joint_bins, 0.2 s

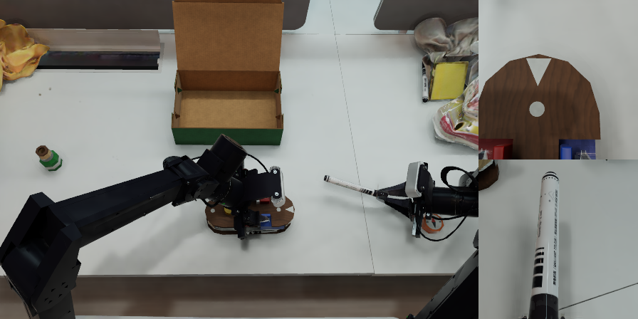R joints -32 120 71 -69 -62 -122, 327 -326 53, 27 85 -44, 95 -30 0, 15. L joints -43 109 74 -24 26 40, 286 -61 71, 2 -65 -76, -100 -3 0, 40. Camera -2 -2 848, 46 -1 -89, 1 -100 1

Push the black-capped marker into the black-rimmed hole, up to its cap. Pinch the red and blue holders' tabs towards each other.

132 134 132 105 137 99 0 128 128 128 128 128 128 74
